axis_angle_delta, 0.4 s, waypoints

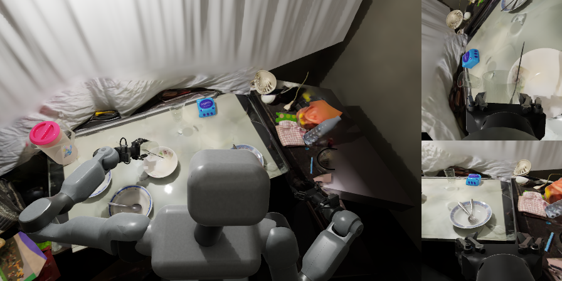R 298 -455 227, 76 29 -58, 37 -93 2, 89. L 537 301 170, 58 -48 -66, -74 4 -67, 71. Camera -142 9 1372, 51 -3 -86, -2 -100 3

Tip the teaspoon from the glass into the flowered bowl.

left position: -0.1 -0.1 -1.0; rotation: 0.84 -0.53 0.04 7.1; gripper: 3.1
